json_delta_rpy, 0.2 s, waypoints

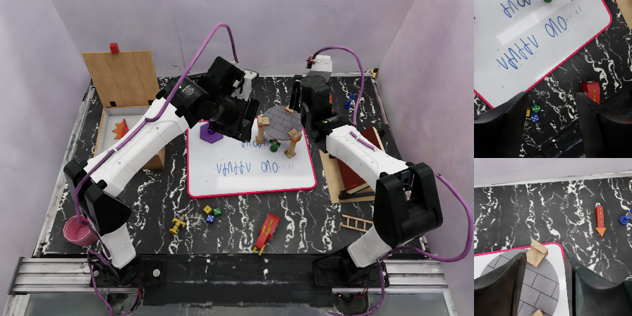R 466 -191 228, 95 -8 -31, -8 -100 0, 41. L 294 1 273, 41 -44 -80, -51 -84 20, 53. Camera -168 12 930, 51 -1 -86, 0 -100 1

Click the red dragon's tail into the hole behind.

{"right": {"position": {"x": 22.8, "y": -44.2, "z": -27.0}, "rotation": {"roll": -0.1, "pitch": 1.8, "yaw": 1.1}, "grip": 0.46}, "left": {"position": {"x": -23.8, "y": -61.0, "z": 16.8}, "rotation": {"roll": -11.3, "pitch": -1.6, "yaw": -0.1}, "grip": 0.65}}
